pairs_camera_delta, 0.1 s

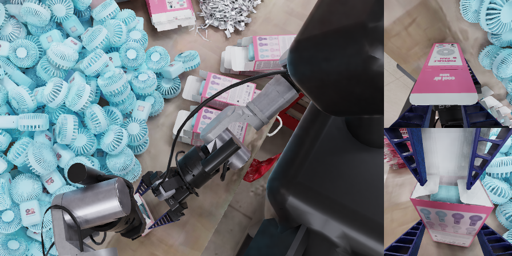R -128 221 1021, -74 65 14, -61 -75 26, 78. L -128 197 942, 12 26 96, -47 -84 28, 42. Camera 1113, 0 -32 -95

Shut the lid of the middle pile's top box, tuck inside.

R: position x=+0 y=+0 z=+0 rotation rx=+0.1 ry=+0.1 rz=+0.0 grip=-41 | L: position x=-3 y=-9 z=-29 rotation rx=+0.6 ry=+1.1 rz=+0.2 grip=-1
